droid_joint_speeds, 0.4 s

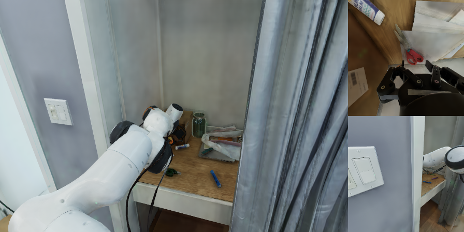R joints 7 75 30 -48 1 125 -82, 729 386 45, -6 49 -87, -99 -12 0, 73. Camera -82 -344 761, 74 52 -42, 57 -82 -2

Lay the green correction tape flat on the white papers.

[-0.23, -0.49, 0.03, -0.66, 0.02, 0.13, 0.00, 0.18]
